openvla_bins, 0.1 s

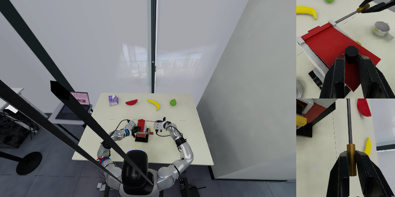R 74 195 920, -55 -8 83, 7 -100 -5, 11. L -70 232 867, 73 -9 68, 63 49 -61, 16. Camera 1005, -3 -67 -74

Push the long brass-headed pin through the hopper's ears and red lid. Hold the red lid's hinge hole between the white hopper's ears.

126 128 128 128 128 128 0 128 128 128 128 128 128 0
